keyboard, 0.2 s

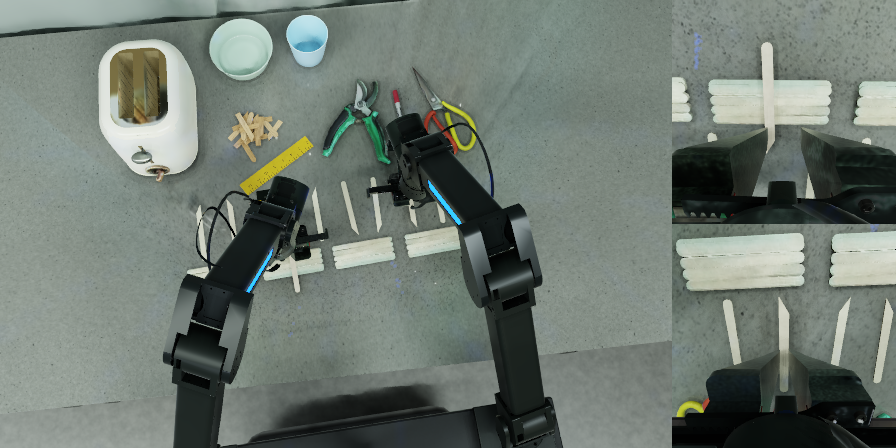R 143 1283 346, 0 100 0, -99 0 -13, 8. L -94 1275 238, 1 100 1, -98 1 -18, 28. Camera 1317, 0 97 22, 100 0 0

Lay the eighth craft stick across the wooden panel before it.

R> d10 r1 s15 q1 x8 L> a19 r1 w14
